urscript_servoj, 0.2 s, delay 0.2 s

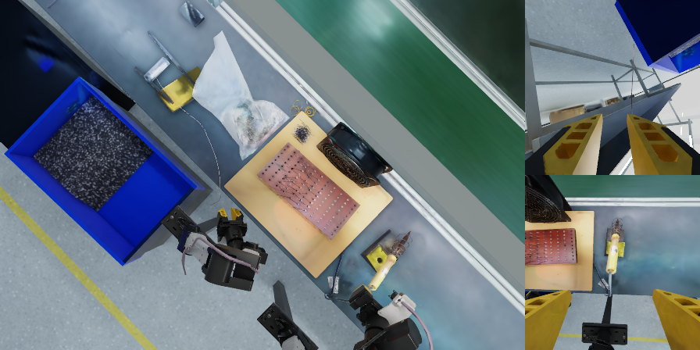R joints -12 78 97 -83 -7 -12, 278 -267 299, 46 3 -89, 3 -100 -1, 94. L joints -62 118 29 -38 -41 68, 141 201 -55, 37 70 -61, -67 66 35, 27. Camera 254 151 1415, 4 4 -100, 71 -71 0
servoj([-0.2054, 1.3561, 1.7008, -1.4553, -0.1179, -0.2045]) # right
rq_move(0) # right
servoj([-1.0787, 2.0559, 0.5077, -0.6586, -0.7096, 1.1900]) # left
rq_move(181) # left

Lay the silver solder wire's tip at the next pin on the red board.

servoj([-1.0286, 2.0087, 0.4328, -0.5943, -0.7379, 1.2428]) # left
rq_move(184) # left
